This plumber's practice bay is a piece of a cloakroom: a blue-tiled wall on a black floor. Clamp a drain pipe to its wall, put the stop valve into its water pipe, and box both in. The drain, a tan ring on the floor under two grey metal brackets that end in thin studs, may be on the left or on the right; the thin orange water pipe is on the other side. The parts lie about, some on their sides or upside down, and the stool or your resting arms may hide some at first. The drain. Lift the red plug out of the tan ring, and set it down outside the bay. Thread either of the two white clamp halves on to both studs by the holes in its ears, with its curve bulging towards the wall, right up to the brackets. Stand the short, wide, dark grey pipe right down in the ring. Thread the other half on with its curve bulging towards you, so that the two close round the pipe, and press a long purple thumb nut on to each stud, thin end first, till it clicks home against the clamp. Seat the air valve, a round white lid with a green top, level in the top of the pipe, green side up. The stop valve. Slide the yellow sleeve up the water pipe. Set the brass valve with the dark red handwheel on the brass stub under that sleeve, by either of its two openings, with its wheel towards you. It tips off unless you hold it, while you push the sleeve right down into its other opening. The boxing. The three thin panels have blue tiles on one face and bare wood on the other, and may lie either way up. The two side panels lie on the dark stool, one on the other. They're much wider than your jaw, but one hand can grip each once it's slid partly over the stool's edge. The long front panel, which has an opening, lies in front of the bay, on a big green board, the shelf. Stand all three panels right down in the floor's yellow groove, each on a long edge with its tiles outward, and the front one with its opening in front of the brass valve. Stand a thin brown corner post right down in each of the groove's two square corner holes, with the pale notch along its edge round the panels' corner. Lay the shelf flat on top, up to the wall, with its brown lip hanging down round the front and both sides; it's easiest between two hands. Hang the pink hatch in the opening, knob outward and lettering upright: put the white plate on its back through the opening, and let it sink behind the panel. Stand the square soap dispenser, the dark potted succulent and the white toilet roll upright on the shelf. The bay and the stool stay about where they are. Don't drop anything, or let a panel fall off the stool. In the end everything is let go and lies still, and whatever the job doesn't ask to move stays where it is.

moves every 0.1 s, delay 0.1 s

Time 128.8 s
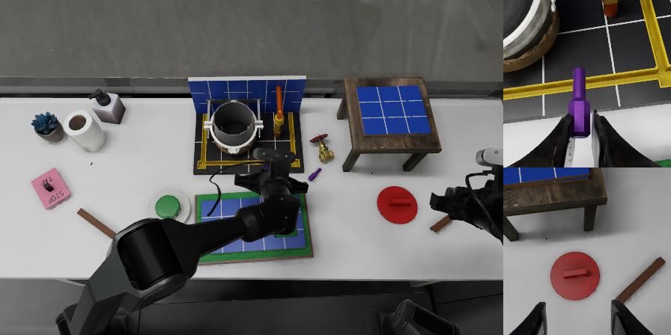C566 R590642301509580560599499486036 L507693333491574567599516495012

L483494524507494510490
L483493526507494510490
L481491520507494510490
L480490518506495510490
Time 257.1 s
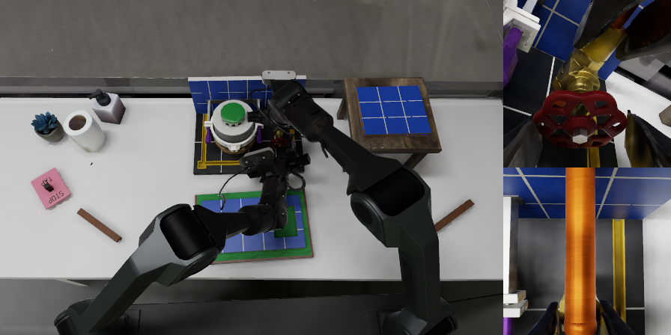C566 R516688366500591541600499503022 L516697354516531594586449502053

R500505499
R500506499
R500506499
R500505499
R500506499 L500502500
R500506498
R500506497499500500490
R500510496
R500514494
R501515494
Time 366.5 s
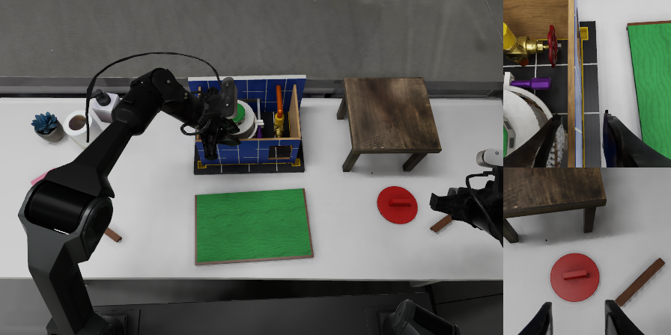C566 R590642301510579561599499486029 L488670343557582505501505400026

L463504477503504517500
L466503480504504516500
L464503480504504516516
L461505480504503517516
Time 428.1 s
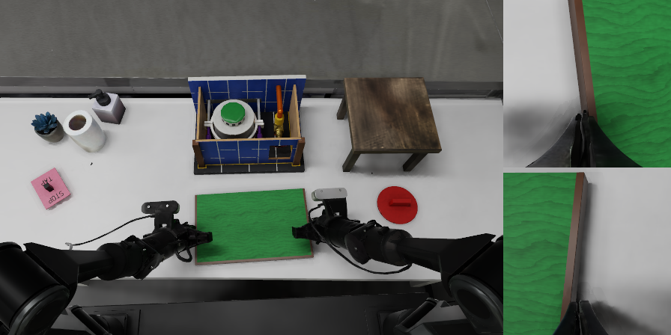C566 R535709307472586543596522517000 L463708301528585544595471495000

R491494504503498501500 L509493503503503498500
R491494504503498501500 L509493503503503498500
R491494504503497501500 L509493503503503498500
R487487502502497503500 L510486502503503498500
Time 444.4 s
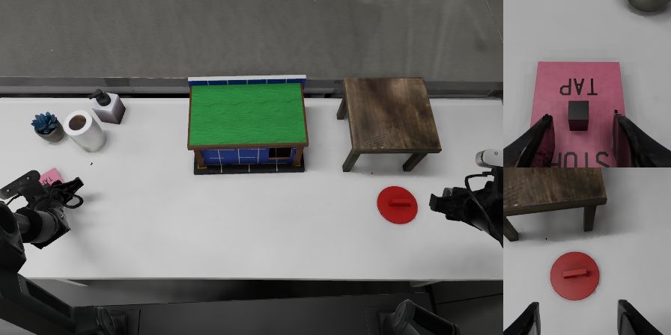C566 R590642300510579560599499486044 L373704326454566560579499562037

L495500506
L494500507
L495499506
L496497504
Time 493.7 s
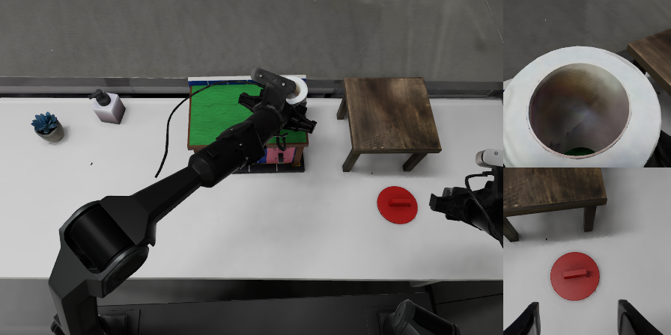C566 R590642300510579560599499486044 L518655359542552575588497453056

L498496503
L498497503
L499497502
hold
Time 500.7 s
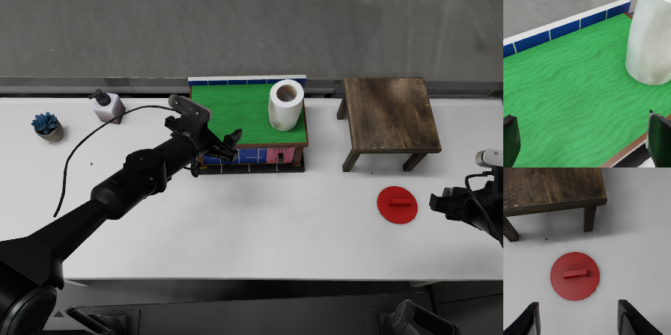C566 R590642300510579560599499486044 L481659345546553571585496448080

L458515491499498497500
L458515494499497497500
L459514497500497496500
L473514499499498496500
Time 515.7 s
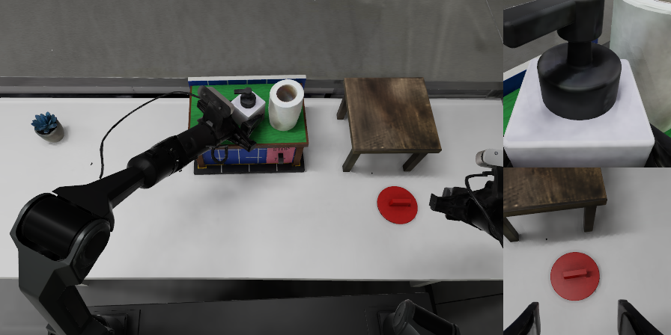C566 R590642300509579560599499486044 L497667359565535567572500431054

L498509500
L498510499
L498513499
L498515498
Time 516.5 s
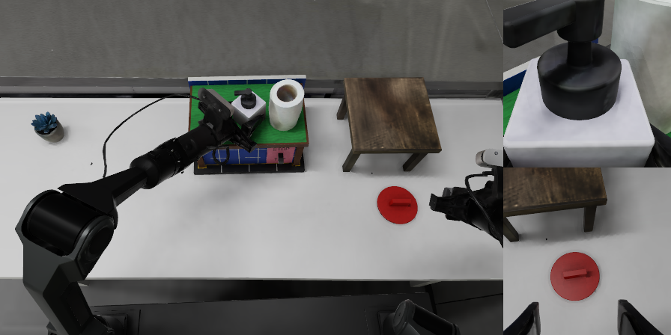C566 R590642300509579560599499486044 L498667360566532568572500431054

L497515497496499502490
L497515497496499502490
L497514497496499502490
L497514497497499502490
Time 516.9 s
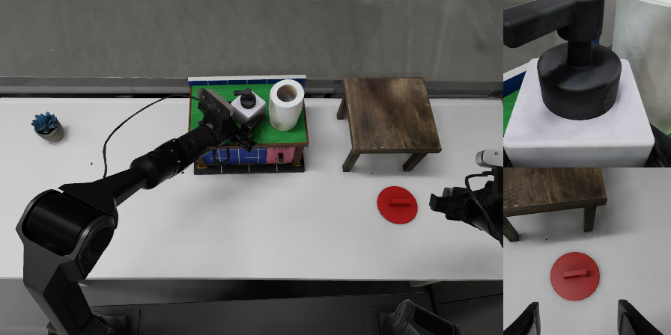C566 R590642300509579560599499486044 L497667360566531569572499431054

L497513498497499502490
L498513498497500502490
L500500500500500500490
L500500500
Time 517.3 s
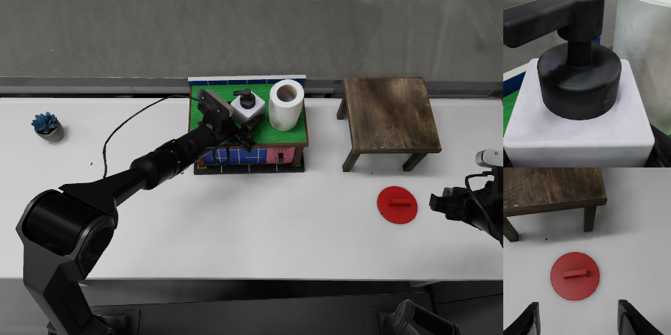C566 R590642300509579560599499486044 L497667360566530569573499431054

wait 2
L500501500500500500514
L500501500500500500514
L500501500500500500511
L501492502
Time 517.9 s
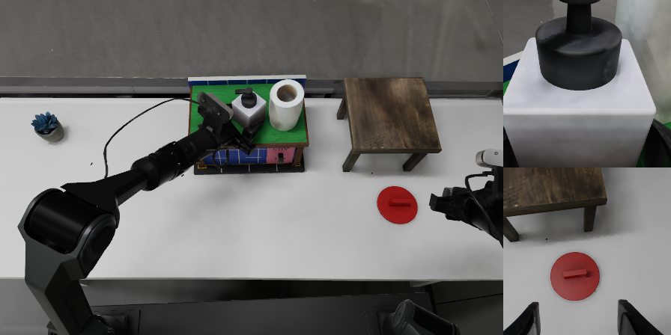C566 R590642300509579560599499486044 L497671359565533568573498431066

L502486503503500498500
L502487502503500498500
L499486500502500498500
L496487498
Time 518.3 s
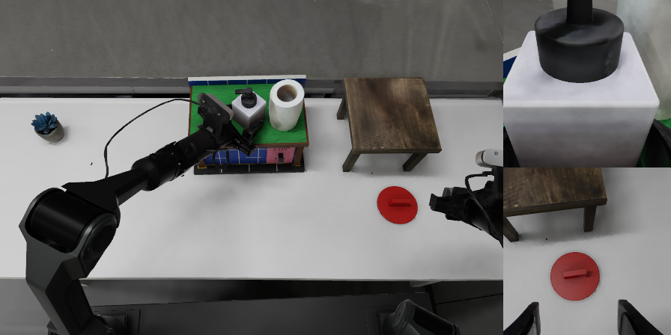C566 R590642300509579560599499486044 L497671359565533568573499431066

L493490495
L491495491
L489497489
L488495488
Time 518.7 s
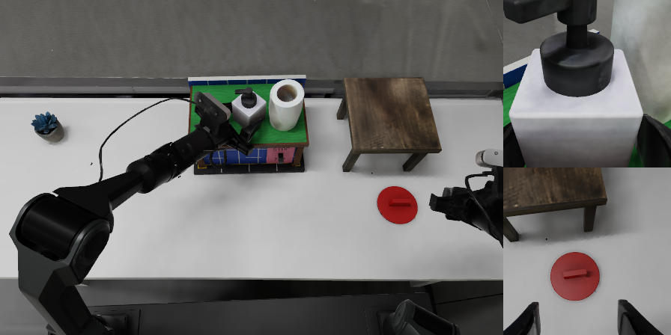C566 R590642300509579560599499486044 L496667358565532569573499431066

L486493488
L485493487
L482491489499499499500
L481489492
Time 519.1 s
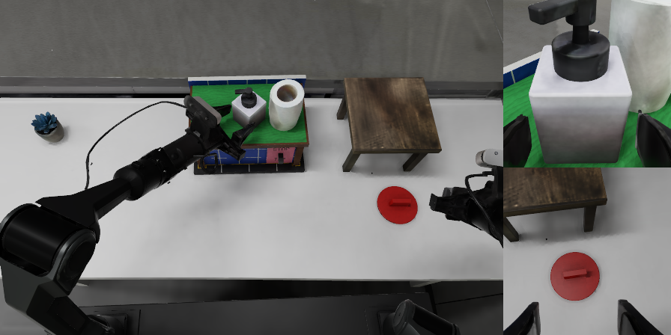C566 R590642300509579560599499486044 L491665354565532569573500432066

L479489494499498499500
L477491495498497499500
L476495495497496500500
L475498496496496500500
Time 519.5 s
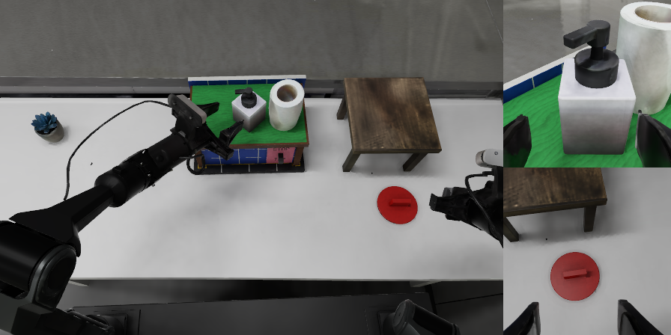C566 R590642300509579560599499486044 L485658351564529571574500433066

L470503500496494500520
L465508503496492500520
L460515508495490500510
L458520511496490499500
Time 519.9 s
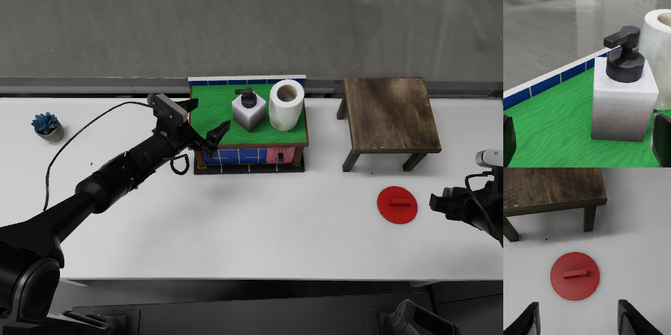C566 R590642300509579560599499486044 L475656351559530575579499438086

L462520511496491499500
L463521510497491499500
L462524510497490499500
L459527511496489498500
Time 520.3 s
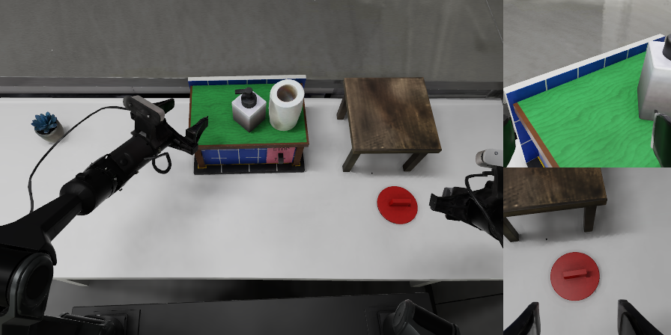C566 R590642300509579560599499486044 L462659354551531580585497447086

L470522508496492498500
L470521507497492498500
L466522506498491498500
L459525506497489498500
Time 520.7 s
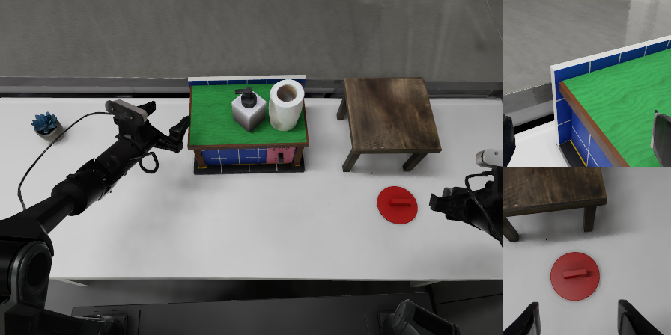C566 R590642300509579560599499486044 L452664356543531585590496456086

L469521504497491499500
L469520503497491499500
L465521502498490499500
L458523501498489498500
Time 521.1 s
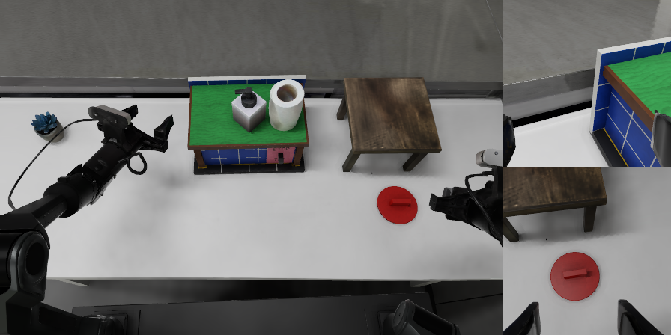C566 R590642300509579560599499486044 L441668357534532589594495465086

L469520500498492498500
L469519499498492499500
L466520497498490499500
L459522496498488499500
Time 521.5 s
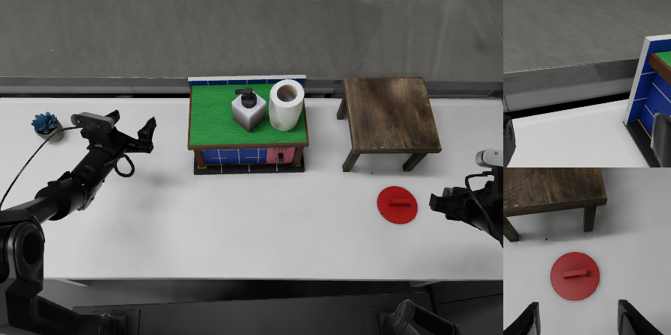C566 R590642300509579560599499486044 L431671357526532591596495474086

L469519497498491499500
L469518495499491499500
L466519493499491499500
L459521491499489499500
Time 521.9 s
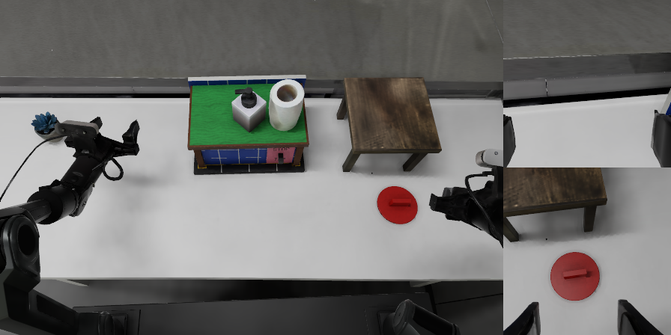C566 R590642300509579560599499486044 L418675356514532594599495487086

L470518493498492499500
L470517491498491500500
L467518489498490500500
L460520487498488500500
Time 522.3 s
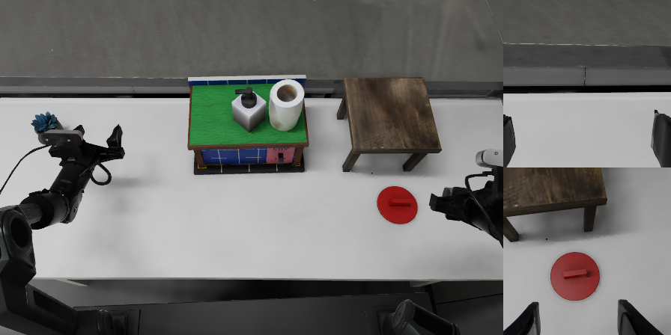C566 R590642300509579560599499486044 L409678354505533594600496496086

L471517490499491499500
L471518492499491500500
L467520494499490500500
L460523493498489500500
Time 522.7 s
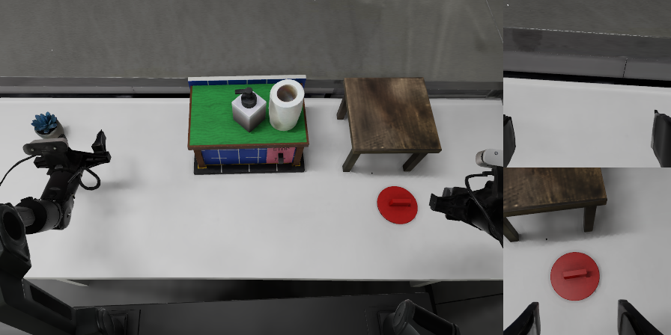C566 R590642300509579560599499486044 L397681351492533594600497509086

L471518495498492500500
L472516502499493500500
L469518509500493500500
L465520511500492500500
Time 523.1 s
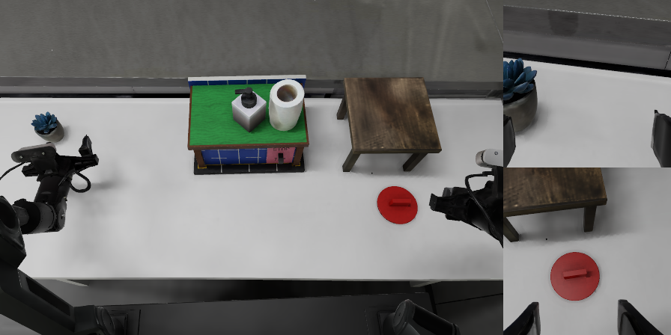C566 R590642300509579560599499486044 L386686350482535592598498519086

L473517508500494500500
L477515506500495500500
L480514506501496500500
L481513505501497500500
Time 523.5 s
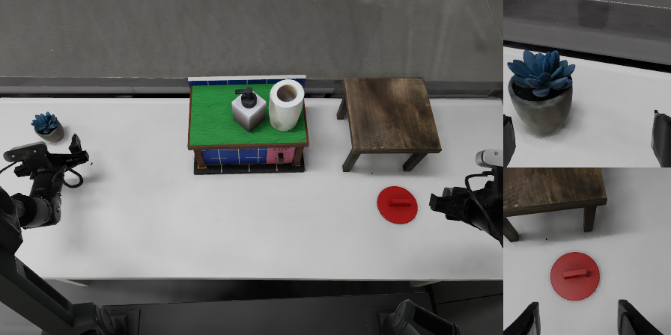C566 R590642300509579560599499486044 L377691352476536590596498527086

L484511504501497500500
L487509503
L490507503501498500500
L491506502
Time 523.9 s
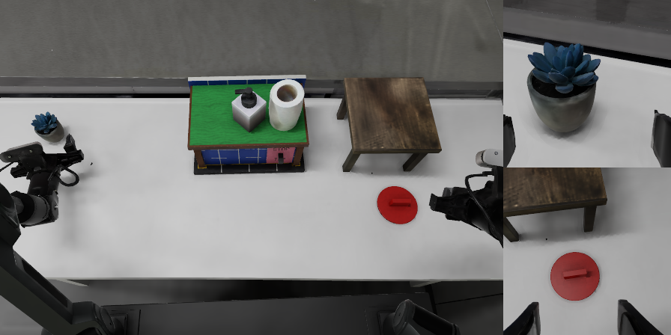C566 R590642300509579560599499486044 L373694353473536589595499530086

L491506502501499501500
L491506502501499501500
L492506502501499500500
L494504501
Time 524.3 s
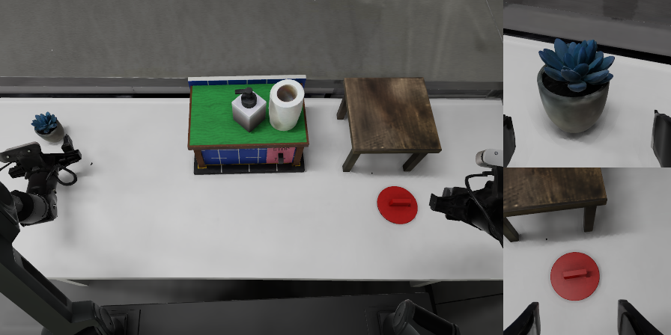C566 R590642300509579560599499486044 L370696354471536589595499532086

L496502501
L498501500
hold
hold
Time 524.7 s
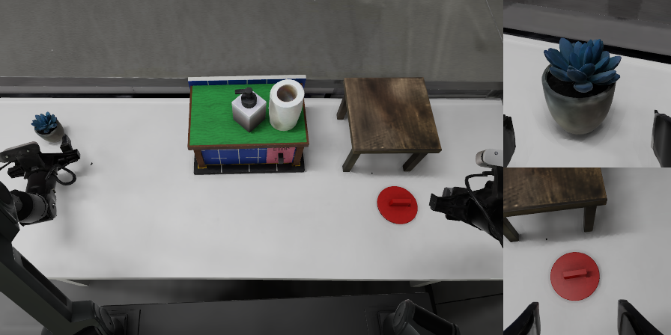C566 R590642300509579560599499486044 L369697354470536588595499532086

hold
hold
hold
hold
hold
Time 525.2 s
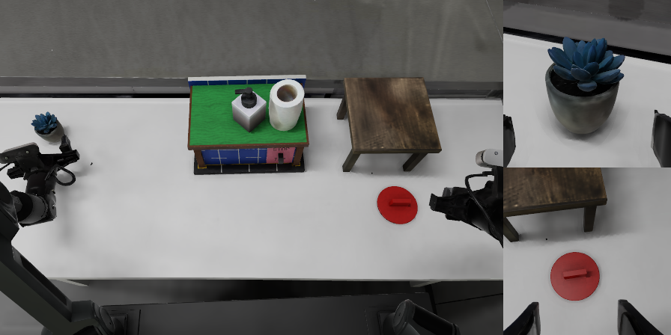C566 R590642300509579560599499486044 L368697354470535589594499533086

hold
L498504514500499500500
L496507525
L496507524
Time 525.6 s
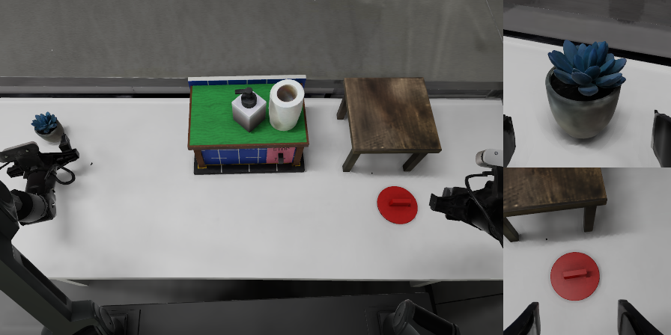C566 R590642300509579560599499486044 L367697357469534589594499533086

L498509522
L498509519498498499500
L498507518
L499505512
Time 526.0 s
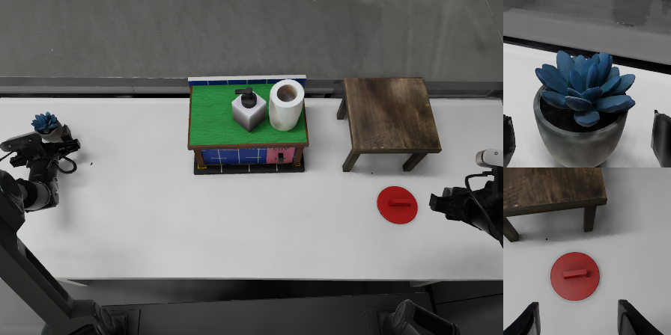C566 R590642300509579560599499486044 L365700364469534589594499533086

L499503510
L499502509
L499502509
L500502508
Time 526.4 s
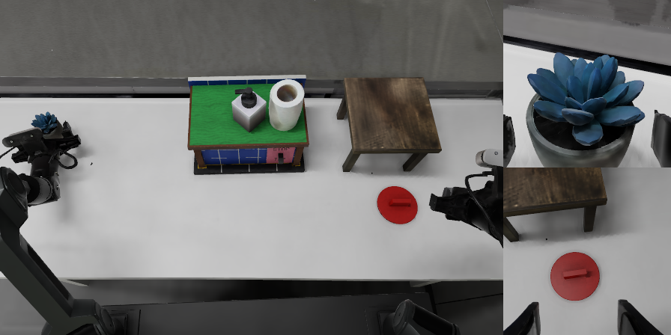C566 R590642300509579560599499486044 L364701367468534588594499534086

L500502509
L500501509
L500500508
L501499505
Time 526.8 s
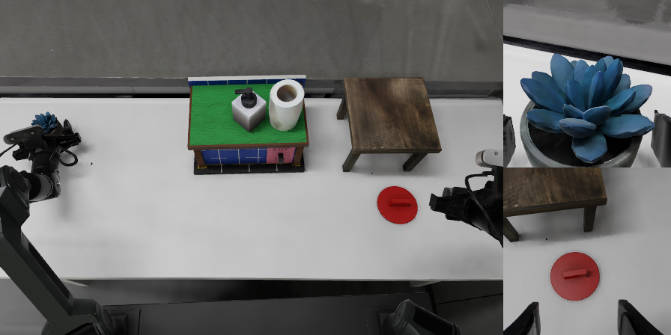C566 R590642300509579560599499486044 L363703369468534588594500534086

L502498503
L502497502500499499460
L502497502500499499460
L502497502500499499460
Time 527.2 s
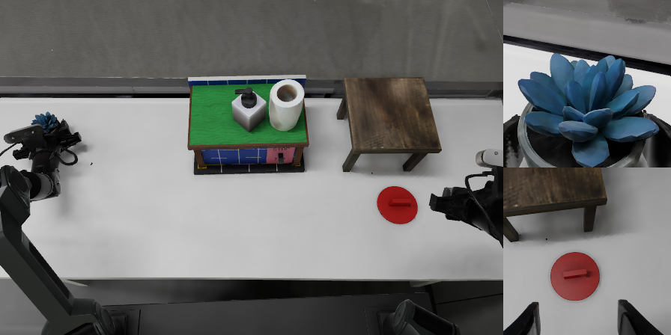C566 R590642300509579560599499486044 L363703370468535588594500534072

L502497502500499499460
L502497501500500499460
L502497501500500500460
L501497501
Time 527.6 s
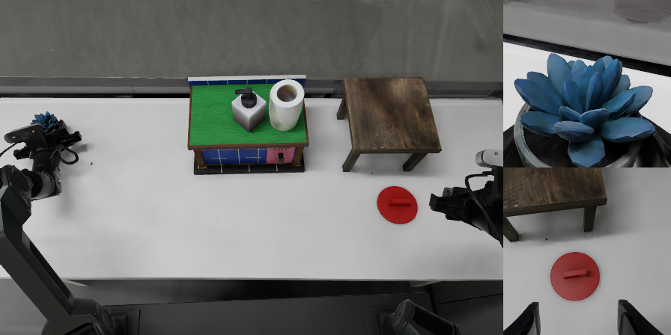C566 R590642300509579560599499486044 L363703370467535588594499535059

L501498501
L501498501
L500498500
L500498500
L499498500
L499498500
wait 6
L499488500
L499478499
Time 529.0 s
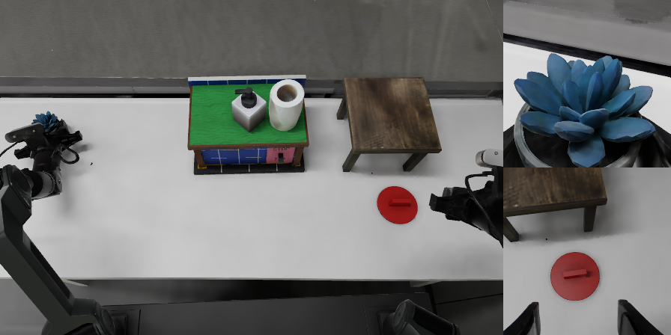C566 R590642300509579560599499486044 L363703370468536588594499535059

L513469495501503500490
L528465491501505500490
L538471488500507499490
L542478487499508499490
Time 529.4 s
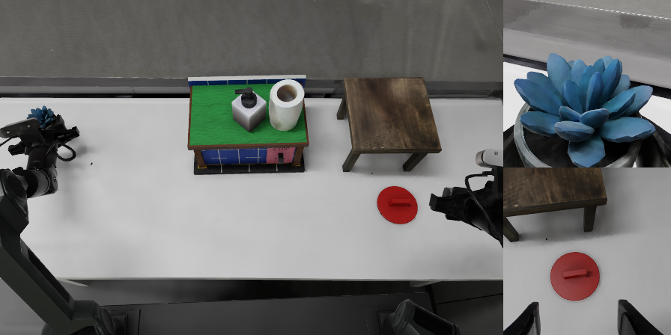C566 R590642300509579560599499486044 L366694369468535588594499534059

L541484486499508499490
L539487483499508499490
L538488481499507499490
L538489480500507499490
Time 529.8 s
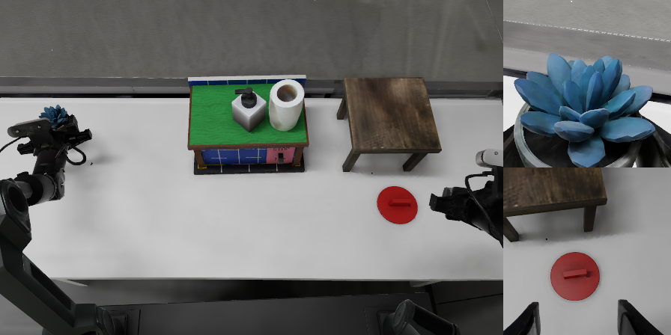C566 R590642300509579560599499486044 L381685363477535591597500525059

L538490479500508499490
L537491478500508499490
L537492477500508499490
L538492479500508499490
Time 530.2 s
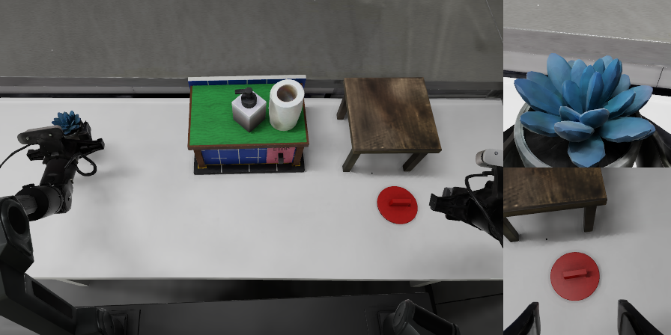C566 R590642300509579560599499486044 L391681356483536592598500519059

L539493481500509498490
L540494482500510498490
L541495487499511498490
L543495493498511498490
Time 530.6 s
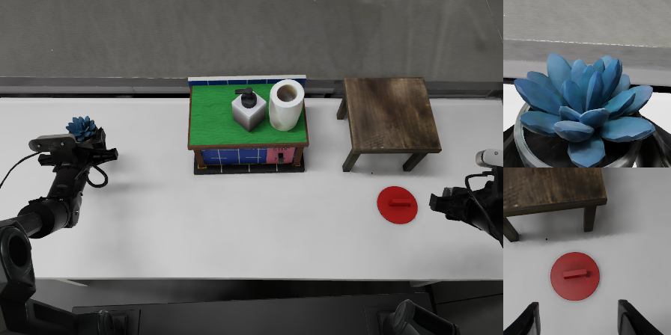C566 R590642300509579560599499486044 L404675350491534594600500510059

L544496496497512498490
L530503498496508499490
L529504497496508499490
L533503496495509499490
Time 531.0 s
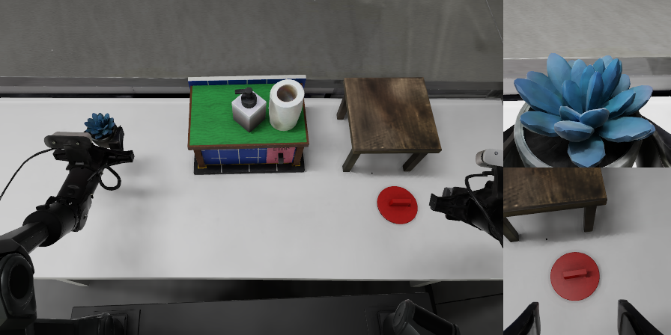C566 R590642300509579560599499486044 L418669348504532595600500496059

L539499496495510499490
L528504498496507499490
L528502498496507499490
L532499497496509499490
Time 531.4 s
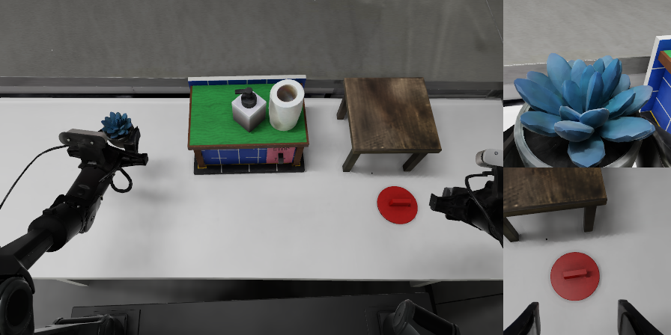C566 R590642300509579560599499486044 L428665346513533594599499487059

L538495495496510499490
L527499498497508500490
L528501503497507500490
L533500507496508500490
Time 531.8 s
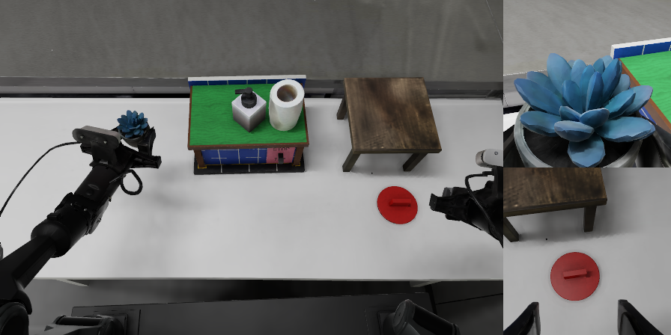C566 R590642300509579560599499486044 L438661344522533592597499477059

L540498509496509500490
L541499513497509500490
L542501517497508500490
L541505521496508500490
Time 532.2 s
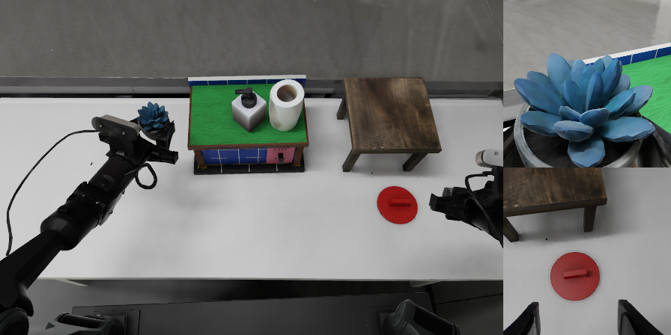C566 R590642300509579560599499486044 L449657346530532590595500468059

L542509521495507501490
L540511519495506501490
L537512516496506501490
L529512514496504501490
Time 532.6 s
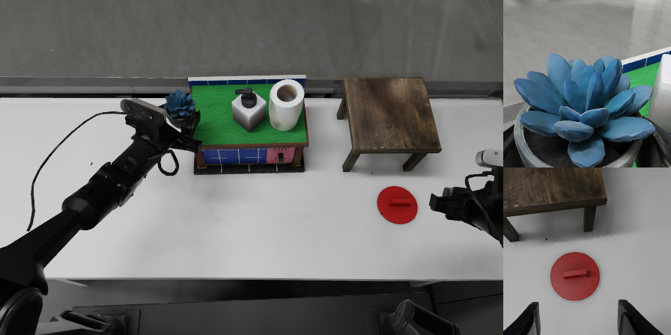C566 R590642300509579560599499486044 L463654351538532587591500459059

L521516514496503501490
L516519514497502501490
L513520513497502501490
L512518512
